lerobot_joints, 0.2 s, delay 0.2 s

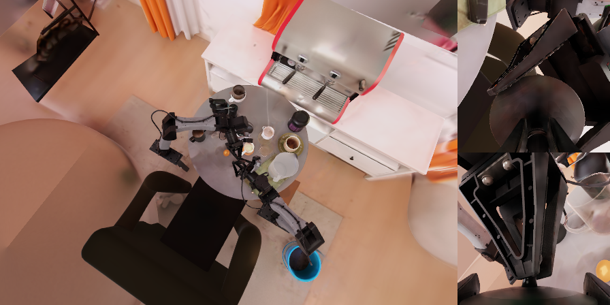R joints 67 64 28 26 -4 44, 137 -51 223, 32 93 -17, 64 -34 -69, 74. L joints -52 113 102 -53 60 -40, 156 -39 232, -56 -70 -44, -11 -47 88, 16. Camera -78 -115 1263, 22 13 -97, 51 -86 0
{"right_j1.pos": 66.8, "right_j2.pos": 63.7, "right_j3.pos": 27.8, "right_j4.pos": 26.2, "right_j5.pos": -4.1, "right_j6.pos": 43.8, "right_grip.pos": 75, "left_j1.pos": -52.3, "left_j2.pos": 113.4, "left_j3.pos": 101.6, "left_j4.pos": -53.2, "left_j5.pos": 60.5, "left_j6.pos": -40.2, "left_grip.pos": 16}

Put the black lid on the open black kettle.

{"right_j1.pos": 66.6, "right_j2.pos": 63.4, "right_j3.pos": 27.9, "right_j4.pos": 25.5, "right_j5.pos": -4.2, "right_j6.pos": 44.2, "right_grip.pos": 100, "left_j1.pos": -52.2, "left_j2.pos": 113.5, "left_j3.pos": 101.7, "left_j4.pos": -53.2, "left_j5.pos": 60.6, "left_j6.pos": -39.9, "left_grip.pos": 11}
